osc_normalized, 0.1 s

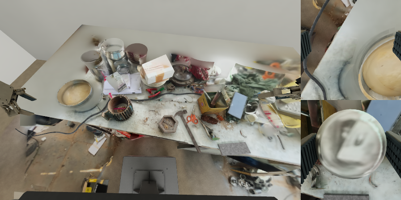R 522 -509 209, 29 20 -93, 1 -98 -21, 59. L 482 573 137, 0 0 -100, 92 39 0, 75. Base. Head 0 62. Camera 303 2 572, 47 0 -88, 2 -100 1

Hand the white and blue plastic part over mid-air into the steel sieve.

[0.140, 0.281, 0.070, 0.141, 0.023, -0.078, 0.52, 0.000, 0.000, 0.000, 0.000, 0.000, 0.000, -1.00, 0.000, 0.000, 0.000, 0.000, 0.000]
